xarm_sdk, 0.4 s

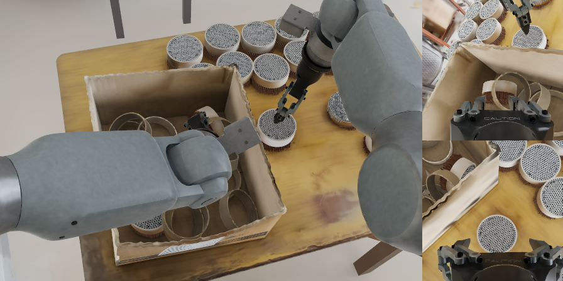R 708 -205 120, 8 14 -99, 86 -50 0, 101. L 633 -40 142, 68 -11 -72, -66 -51 -55, 40. Camera 169 3 870, 51 -5 -86, -1 -100 6
right.set_servo_cartesian([708.0, -204.9, 119.9, 179.8, -9.3, 59.8])
right.set_gripper_position(850)
left.set_servo_cartesian([632.8, -39.7, 141.6, -142.7, -24.7, -70.1])
left.set_gripper_position(334)

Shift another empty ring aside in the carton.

right.set_servo_cartesian([708.0, -204.6, 119.8, 179.8, -9.3, 59.8])
left.set_servo_cartesian([646.5, -42.5, 132.0, -144.1, -22.1, -69.6])
left.set_gripper_position(214)
